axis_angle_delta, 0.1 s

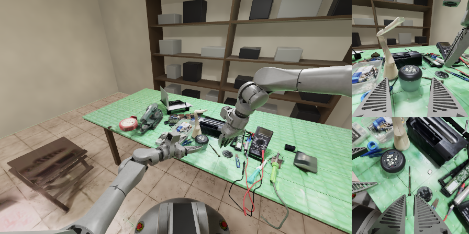R 336 -224 92, 27 9 -96, 31 -95 0, 19. L 384 -75 72, 62 -73 -28, -76 -65 0, 105. Base. Camera -234 27 608, 86 -1 -51, -1 -100 -1

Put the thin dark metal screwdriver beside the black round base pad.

right position: 0.1 0.0 0.1; gripper: 2.0
left position: 0.0 0.0 0.0; rotation: -0.36 -0.93 0.06 0.1; gripper: 10.6
base: 0.0 0.0 0.0
